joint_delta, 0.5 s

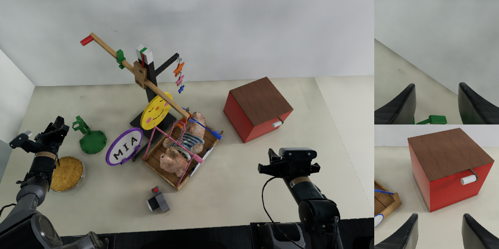R joints -1 32 -32 1 36 -1, 219 -305 278, 84 -6 -54, -6 -100 1, 40. L joints 31 82 -32 41 -43 -64, 388 413 242, 98 7 -20, 18 -80 57, 38. Camera -3 4 895, 48 -5 -88, -7 -100 2

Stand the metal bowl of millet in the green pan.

R500500500500500500501 L752495617720427673499
